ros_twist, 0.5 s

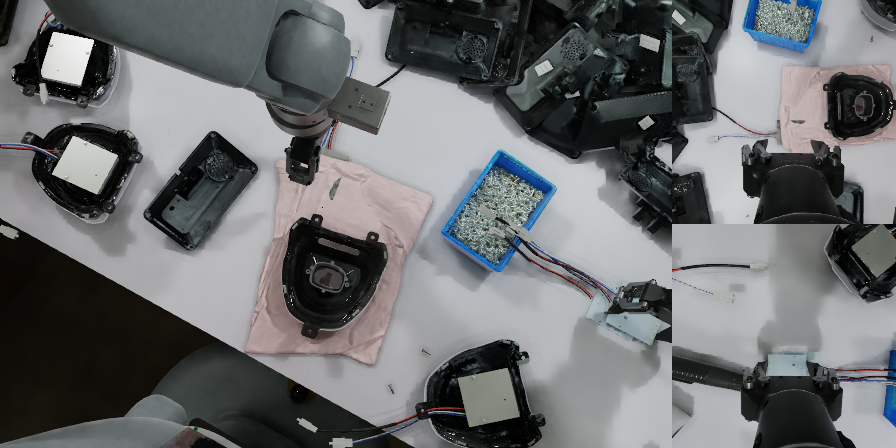R 443 -373 13, -13 3 -99, 0 100 3, 69. L 433 109 88, 5 -4 -100, -99 -14 -4, 78. Camera 192 -46 950, 19 10 -98, 48 -88 0

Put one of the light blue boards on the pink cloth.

right_twist: {linear: {x: -0.031, y: 0.010, z: 0.079}, angular: {x: -0.01, y: 0.00, z: 0.00}}
right_gripper: {position: 0.029}
left_twist: {linear: {x: -0.034, y: 0.140, z: 0.104}, angular: {x: -0.01, y: -0.02, z: 0.00}}
left_gripper: {position: 0.102}
